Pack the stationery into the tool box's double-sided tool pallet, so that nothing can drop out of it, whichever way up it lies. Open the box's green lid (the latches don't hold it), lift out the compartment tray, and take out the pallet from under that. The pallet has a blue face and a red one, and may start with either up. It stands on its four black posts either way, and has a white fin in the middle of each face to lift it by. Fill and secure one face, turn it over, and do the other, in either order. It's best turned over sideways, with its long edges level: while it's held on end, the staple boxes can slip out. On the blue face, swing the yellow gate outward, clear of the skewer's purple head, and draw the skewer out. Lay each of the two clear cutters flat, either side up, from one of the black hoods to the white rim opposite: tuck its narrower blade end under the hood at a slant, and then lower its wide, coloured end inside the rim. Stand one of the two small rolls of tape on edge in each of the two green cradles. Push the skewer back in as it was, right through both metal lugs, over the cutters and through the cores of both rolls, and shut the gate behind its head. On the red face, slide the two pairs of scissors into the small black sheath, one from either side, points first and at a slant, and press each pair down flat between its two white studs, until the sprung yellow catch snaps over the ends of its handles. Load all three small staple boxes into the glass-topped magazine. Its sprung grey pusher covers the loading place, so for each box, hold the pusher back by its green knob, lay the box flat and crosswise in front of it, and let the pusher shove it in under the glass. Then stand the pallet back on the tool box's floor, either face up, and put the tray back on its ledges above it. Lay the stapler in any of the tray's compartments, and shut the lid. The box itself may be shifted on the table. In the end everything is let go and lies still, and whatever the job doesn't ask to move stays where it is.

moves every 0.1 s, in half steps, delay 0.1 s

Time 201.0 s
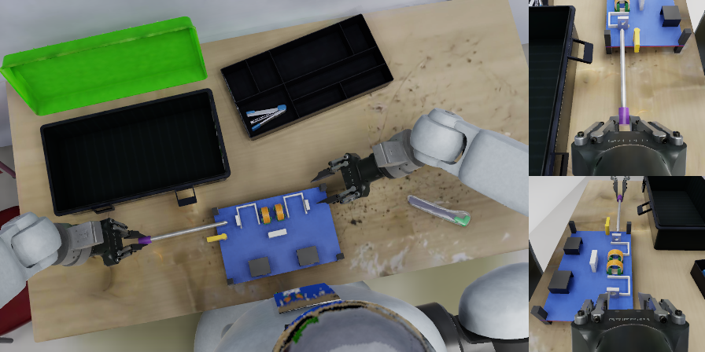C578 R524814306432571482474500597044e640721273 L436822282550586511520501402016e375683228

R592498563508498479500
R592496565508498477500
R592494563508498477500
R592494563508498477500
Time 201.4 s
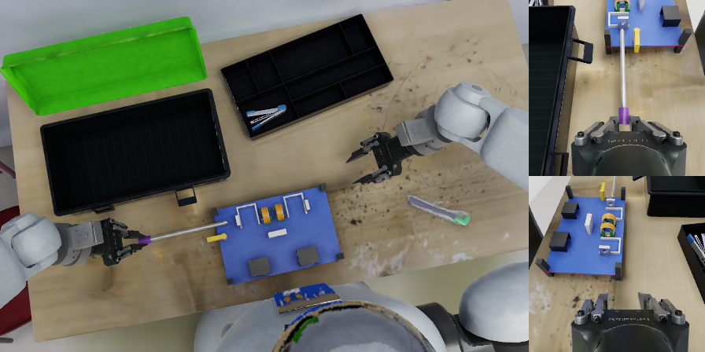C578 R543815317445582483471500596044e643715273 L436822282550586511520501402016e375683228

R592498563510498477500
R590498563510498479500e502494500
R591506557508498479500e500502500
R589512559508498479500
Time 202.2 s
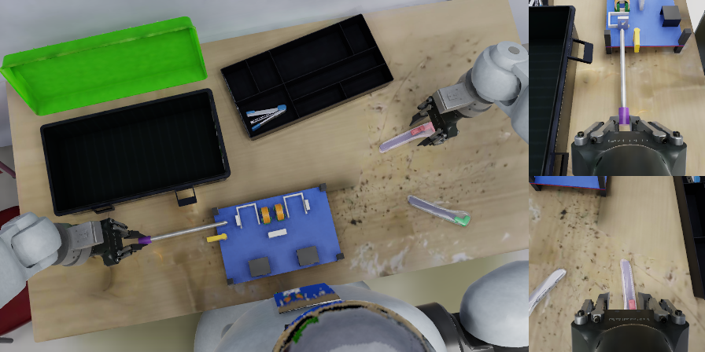C578 R581819339474596492468500595044e643712276 L436822282550586511520501402016e375683228

R510500512
R501498506
R497498504
R497498504
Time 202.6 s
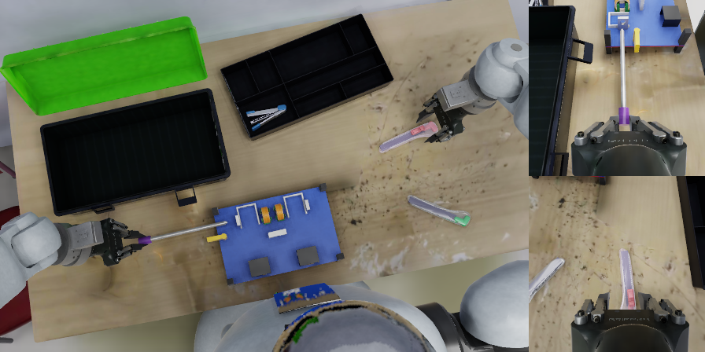C578 R583819340476597492467499594044e643712276 L436822282550586511520501402016e375683228

R497498504
R497498504
R499498504
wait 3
R478516496500494500500
R465532494500490500500
R457536490498488502500
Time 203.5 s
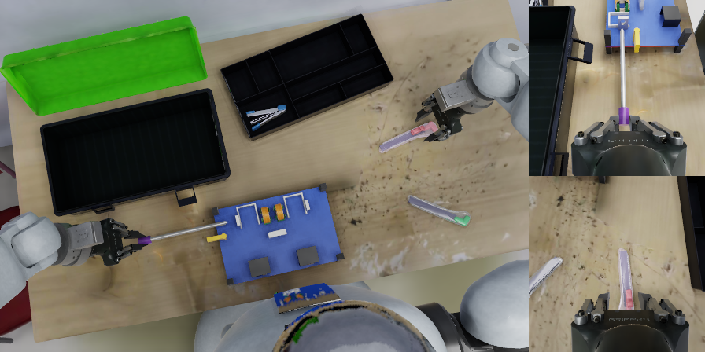C578 R583820341477597493466499594044e642712277 L436822282550586511520501402016e375683228

R468530494500490500500
R478520496500494500500
R487518496
R496520499
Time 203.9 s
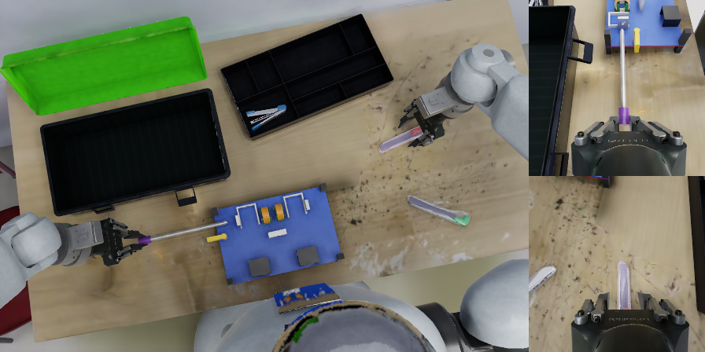C578 R575826339477597491459499591044e638717280 L436822282550586511520501402016e375683228

R498520498
R499514496
R501512494
R501512496
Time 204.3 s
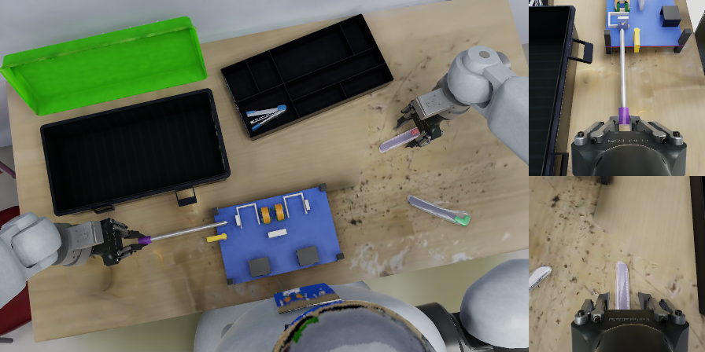C578 R575829340477597491459499591044e637719280 L436822282550586511520501402016e375683228

R501516494
R501516494
R501514494
R501510496
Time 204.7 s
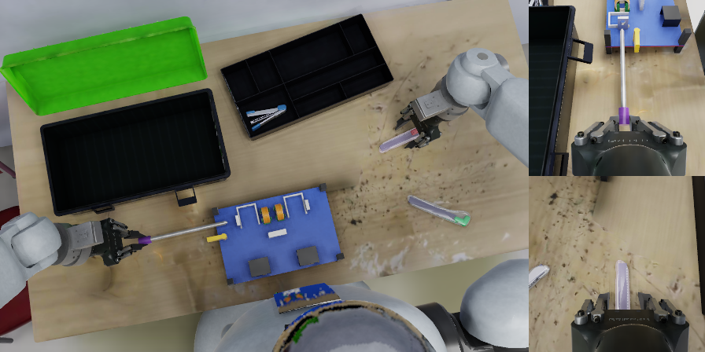C578 R575831340477597491459499591044e637720280 L436822282550586511520501402016e375683228

R501506496
R501504496
R501502496
R501502496
R501502496
R501502496
R501502496
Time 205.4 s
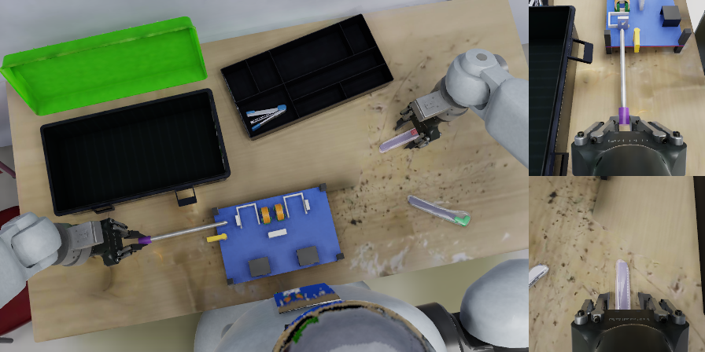C578 R575832340477597491459499591044e636720281 L436822282550586511520501402016e375683228

hold
R500500500500500500460
R500500500500498500460
R500500500500498500468
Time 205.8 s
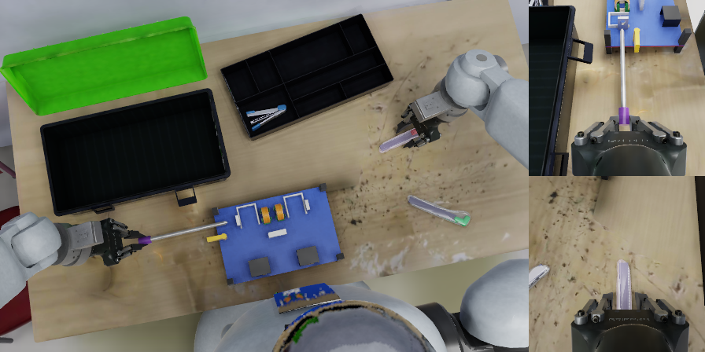C578 R575832339477597490459499591033e636720280 L436822282550586511520501402016e375683228

R500500500500500500476
R500500500500500500476
R500500500500500500476
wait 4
R498454500
R496410497
R465400490504484501490
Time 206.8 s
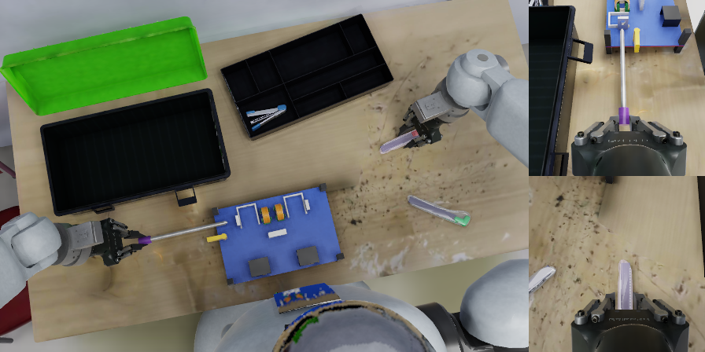C578 R575828337477597489458501591026e637719280 L436822282550586511520501402016e375683228

R434420474504470499490
R407446453502460498490
R402460448502456498490
R398474443502454500490
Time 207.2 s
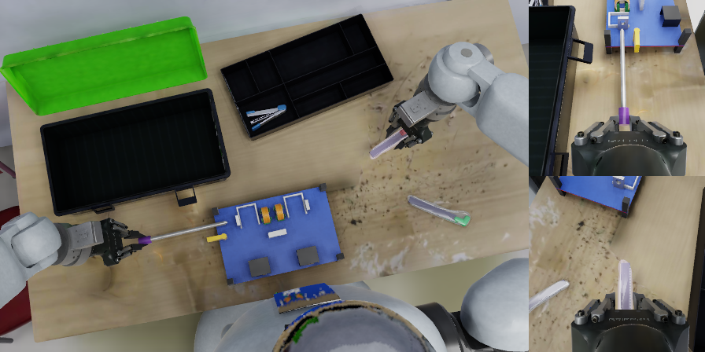C578 R566815333481597487444500583026e638715282 L436822282550586511520501402016e375683228

R396480443504454501490
R396488443504454499490
R397492441504454499490
R399494441502454500490e436512562
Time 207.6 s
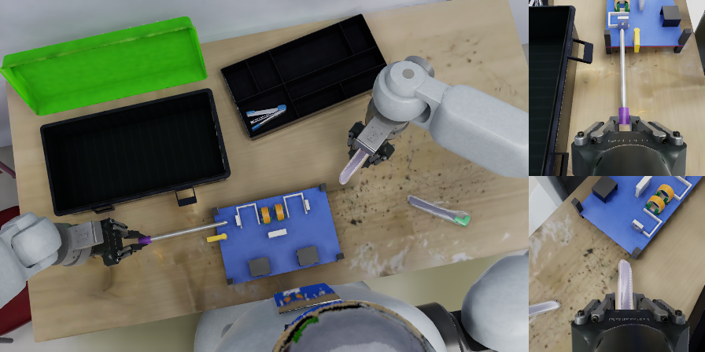C578 R547812321488598484421500561026e630721289 L436822282550586511520501402016e375683228

R399496441502454500490e429504567
R402494448504454499490
R402496444504454499490
R401498442504454501490
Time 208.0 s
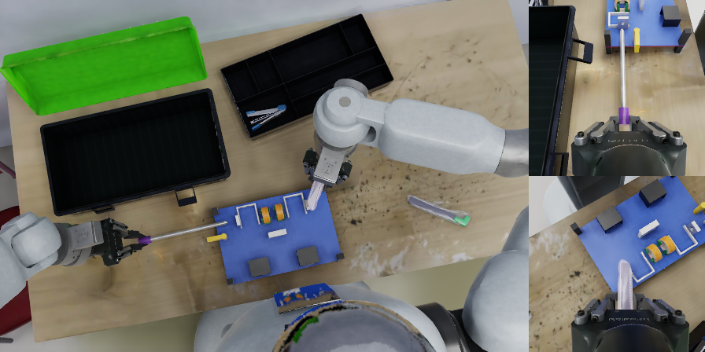C578 R528811309494598483405500533026e616724300 L436822282550586511520501402016e375683228

R401500442504454501490e396500557
R402506444504454501490e390490560
R407510451506454499490
R417512455504460499490
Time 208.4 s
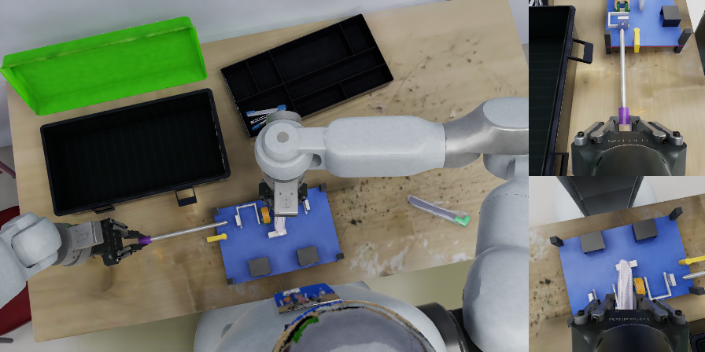C578 R506812296500599484400499496026e593727311 L436822282550586511520501402016e375683228

R426510458504466501490
R450508475504478501490e428470530
R467504482502486500490e443456533
R487500506504492499490
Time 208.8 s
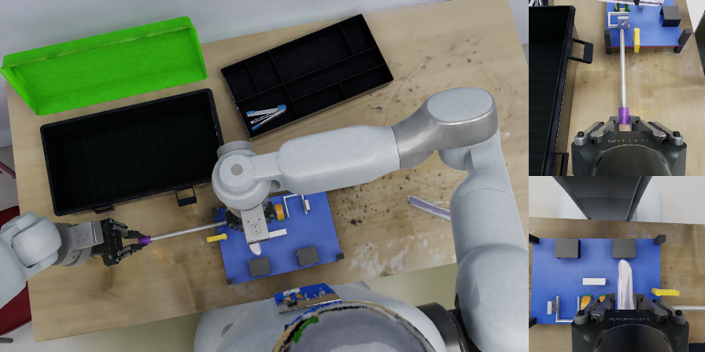C578 R493815288502599486403498476026e577726315 L436822282550586511520501402016e375683228

R495500505
hold
hold
hold
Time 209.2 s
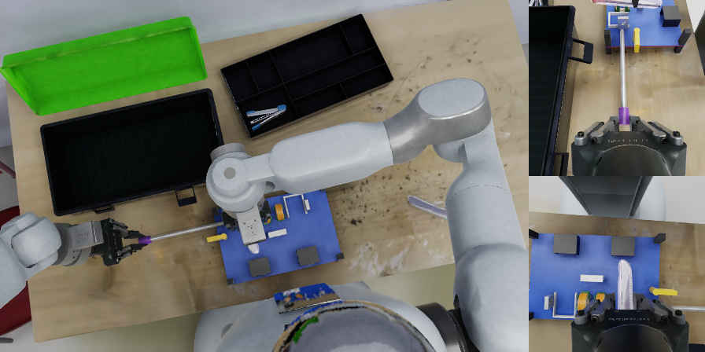C578 R492815288503599487404499473026e573724317 L436822282550586511520501402016e375683228

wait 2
R500520498
R503542496
R508546491e489494504
R508536487e486486510
R508516489
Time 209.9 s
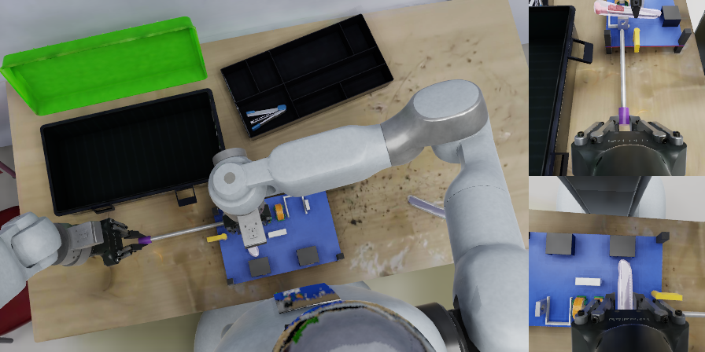C578 R492821287502599487404499474026e573724317 L436822282550586511520501402016e375683228

R508506479498502498490
R507502473
R508504469e493490507
R506502477e490482510
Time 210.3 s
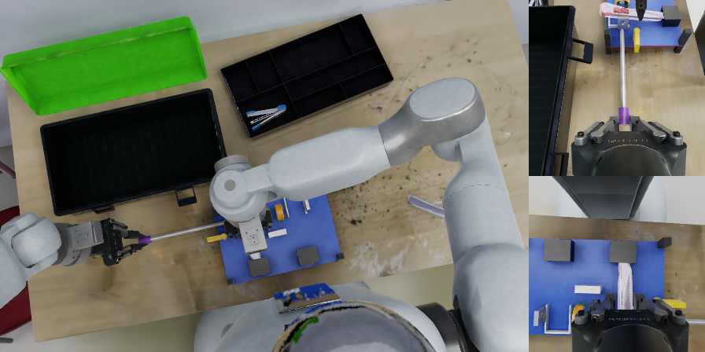C578 R493823283503599486403499475026e572723318 L436822282550586511520501402016e375683228

R504500487
R504500489
R505500485
R503500484498498500490
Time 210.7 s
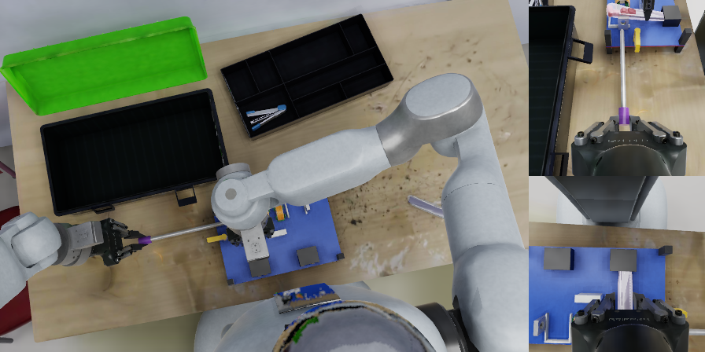C578 R494823281503599487403500475026e570721319 L436822282550586511520501402016e375683228

R502504486492498499490e493492505
R502508490486500498490e493492505
R500508502486500498490
R499510506487500496490
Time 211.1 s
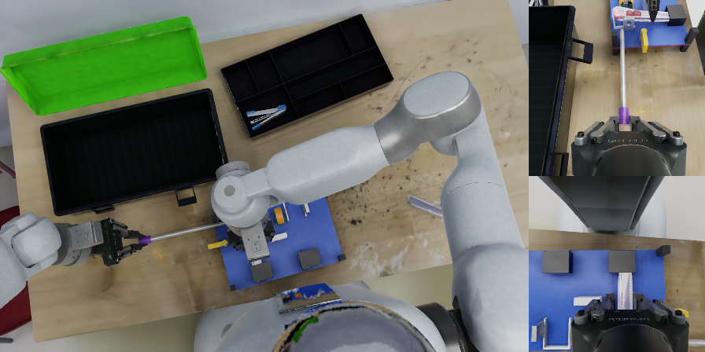C578 R494824278505598480404499473026e570720319 L436822282550586511520501402016e375683228

R497506504492502499490
R498504502
hold
hold
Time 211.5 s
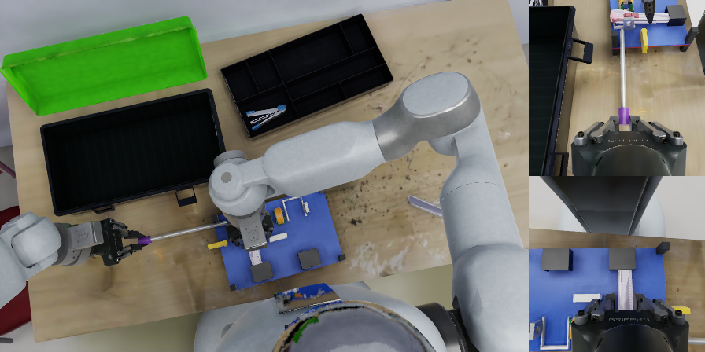C578 R494825279505597475403499474026e569720319 L436822282550586511520501402016e375683228

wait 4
R502500498500500500514
R502500498500500500510
R500498500500500498508
hold
R508458503500502500500
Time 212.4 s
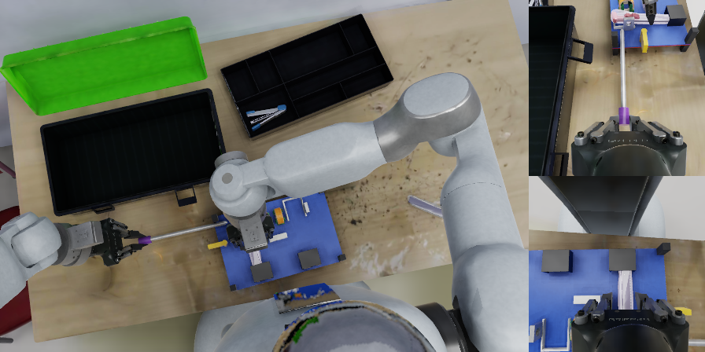C578 R494825279505597475403499474034e570721319 L436822282550586511520501402016e375683228

R517416505500506500500
R552432517502532502500
R585472523502558502500e635468494
R618498521500568498500e663476472
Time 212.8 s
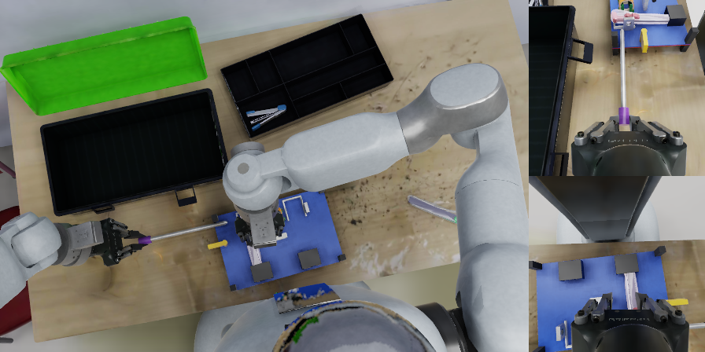C578 R498814279502597475401498484034e578716321 L436822282550586511520501402016e375683228

R617498519500564498500
R615498514498564500500
R613498514498566500500
R613498516500566500500
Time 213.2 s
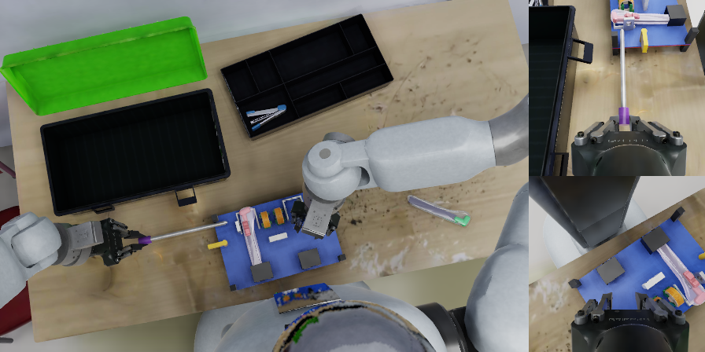C578 R524815284490597477408499538034e614711309 L436822282550586511520501402016e375683228

R613498516500566500500e638470378
R615496516500568500500e623462370
R615496516498568500500
R615498518498566500500
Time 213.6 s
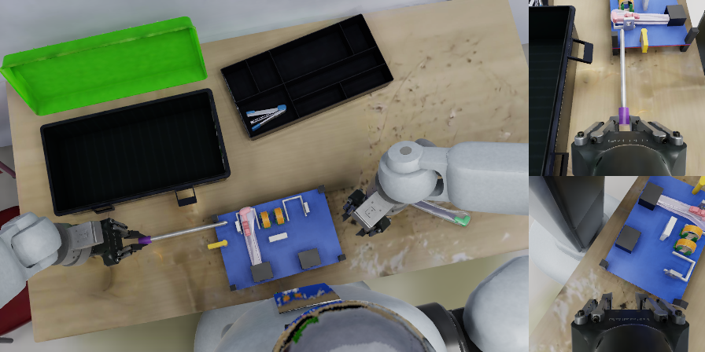C578 R546815288480597485436499577034e640703286 L436822282550586511520501402016e375683228

R616500521500566498500
R618502519500568498500
R617504519500568498500
R620510521498566498500
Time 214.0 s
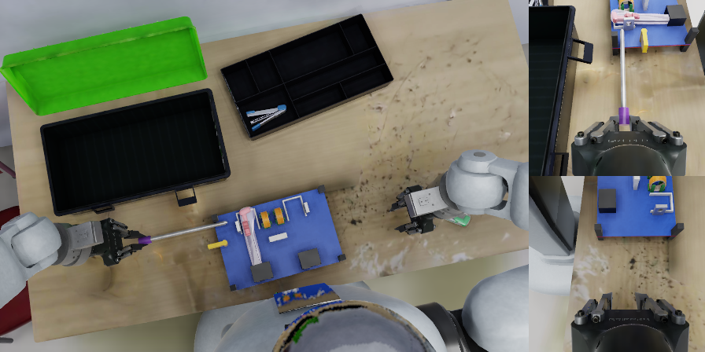C578 R565815292475597494474499597034e652690267 L436822282550586511520501402016e375683228

R620516521498564498500
R611518518500558498500
R596518511498550498500
R566512508498536498500
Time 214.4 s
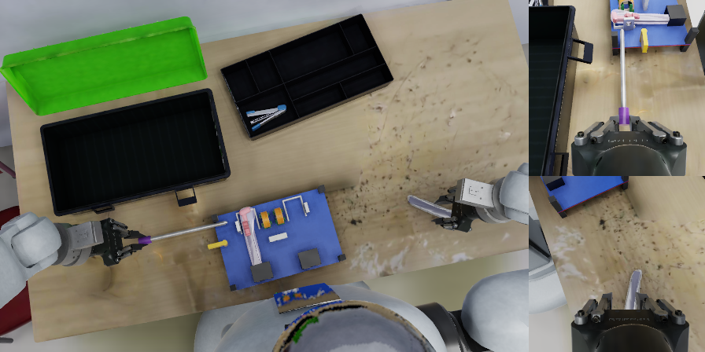C578 R589817296475597507524499597034e656678255 L436822282550586511520501402016e375683228

R545508508500524498500
R520504502500510500500
R508502499
hold
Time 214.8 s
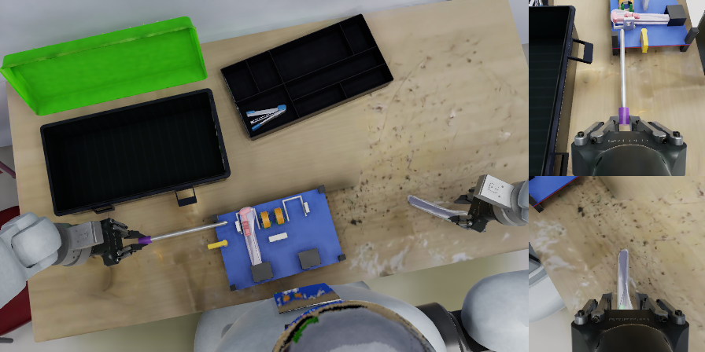C578 R596819298477597510537499593034e656675252 L436822282550586511520501402016e375683228

hold
R482520509500500500512
R469536515500502500512
R463538514500500502509
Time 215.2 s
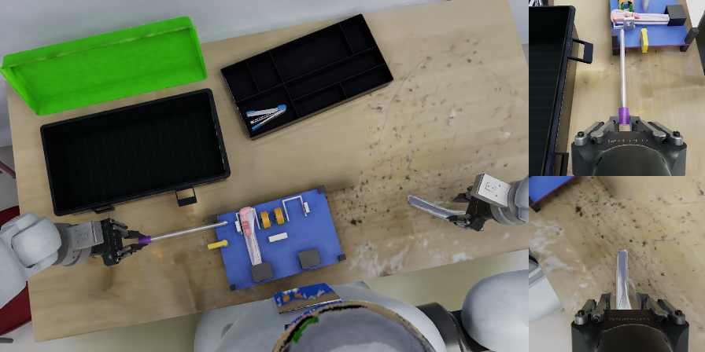C578 R595821299478597511538499593041e656677254 L436822282550586511520501402016e375683228

R474530510
R482522509
R489522504
R494522501
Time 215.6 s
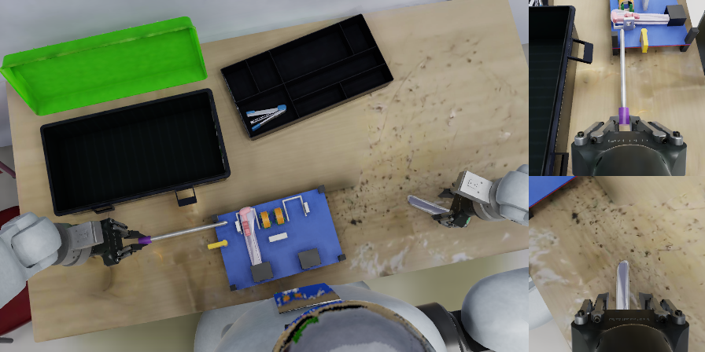C578 R590826301477597511537499593046e655683260 L436822282550586511520501402016e375683228

R496520499
R498510502
R500510500
R498512500
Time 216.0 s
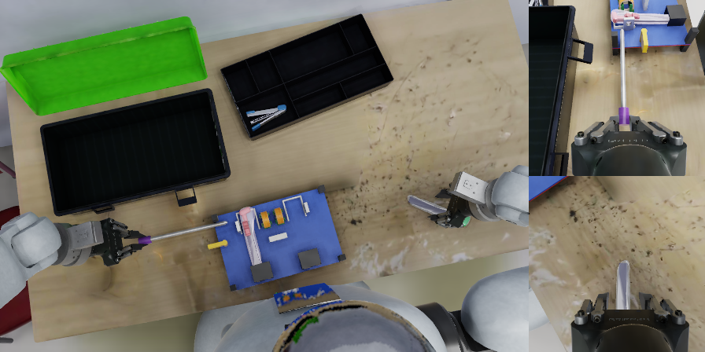C578 R589830301477597511537499593046e654686262 L436822282550586511520501402016e375683228

R498514500
R498512500
R500512500
R498508500
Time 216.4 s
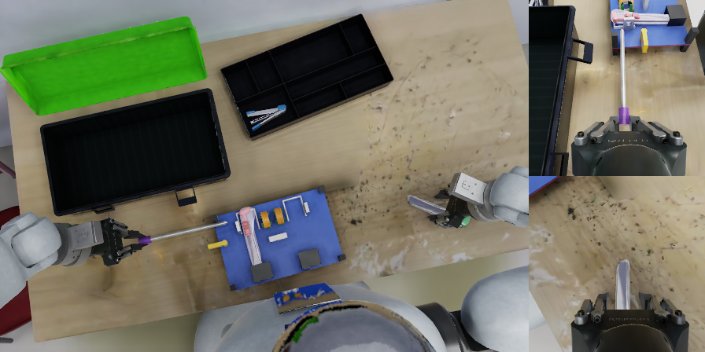C578 R589832301477597510537499593046e654687263 L436822282550586511520501402016e375683228

hold
hold
hold
R498500500500502500460
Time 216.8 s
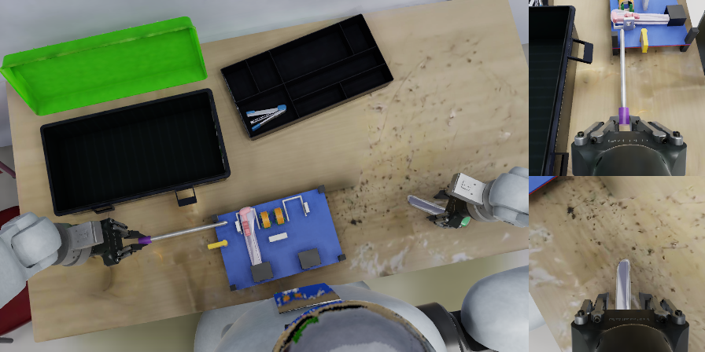C578 R589832301477597510537499593046e654687263 L436822282550586511520501402016e375683228

R498500500500502500460
R498500498500500500465
R498500498500500500476
R498500498498500500476
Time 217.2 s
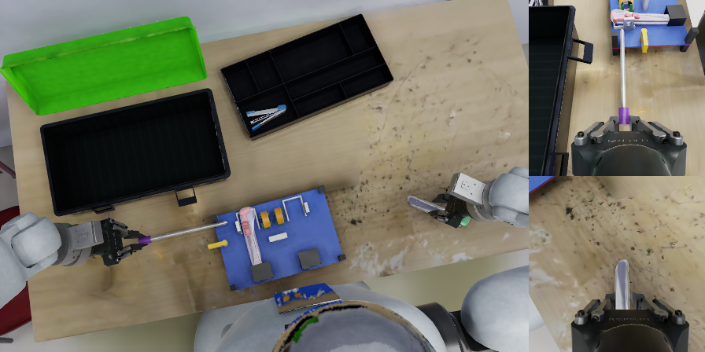C578 R589832301477597511538499592026e654688263 L436822282550586511520501402016e375683228

R498500498498500500476
hold
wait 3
R496454499
R494408499
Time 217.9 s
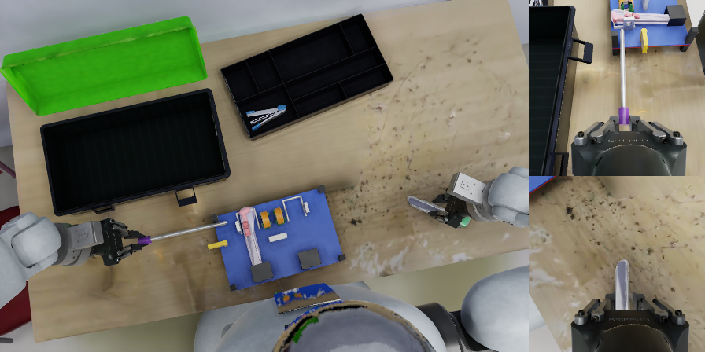C578 R589831300478597509538500592026e654687263 L436822282550586511520501402016e375683228

R468402509504476501490
R444424506504454501490
R422446502502442500490
R414460501502434498490
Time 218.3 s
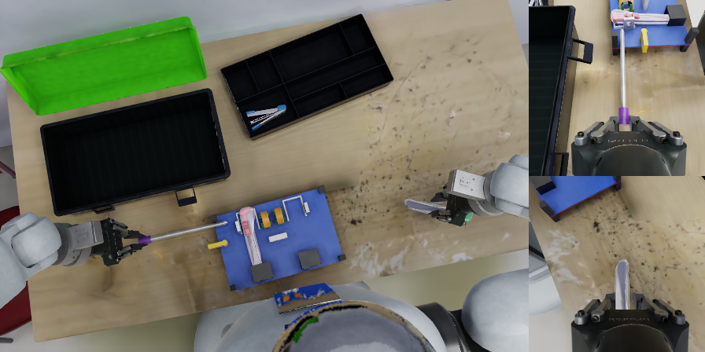C578 R584816299478597504518500598026e655682259 L436822282550586511520501402016e375683228

R406472502502430498490
R406478502504432499490
R409486500504432501490
R407490498502430500490e461574570
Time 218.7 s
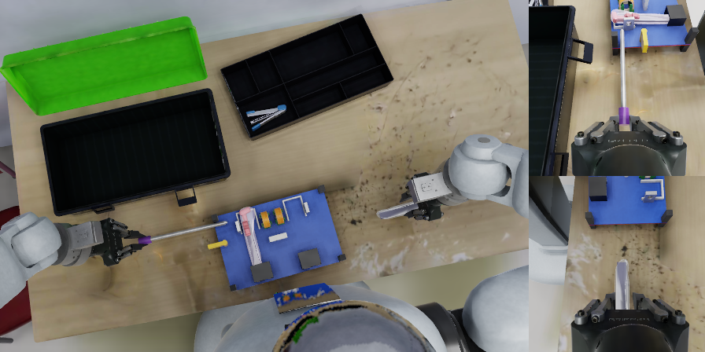C578 R567812297481598494469500595026e651691270 L436822282550586511520501402016e375683228

R411496496502430498490e450578572
R407498496504432501490
R412498492504432499490
R413498497504432499490
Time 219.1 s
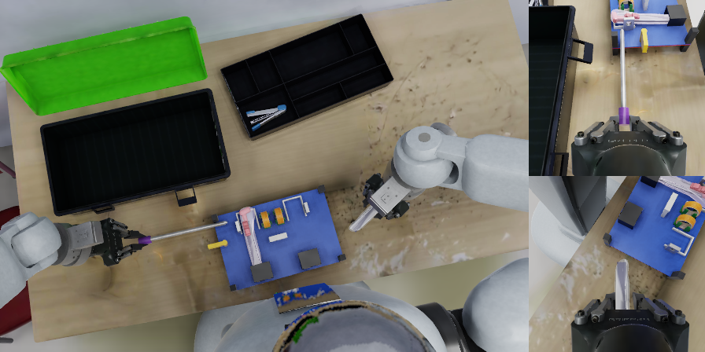C578 R551811295487598487427500568026e640705285 L436822282550586511520501402016e375683228

R413500497504432501490
R415502499504432499490
R415508497506430499490
R413512499506430501490
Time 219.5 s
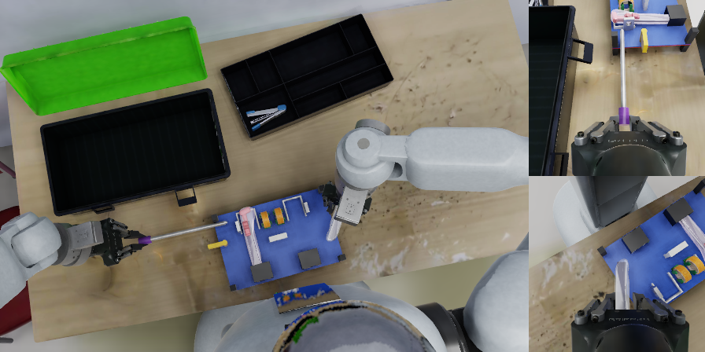C578 R534812294495599485403499525026e623714301 L436822282550586511520501402016e375683228

R427514497504440501490
R435512501504448501490
R457510502504462499490e429482546
R469506505504476499490e444470541
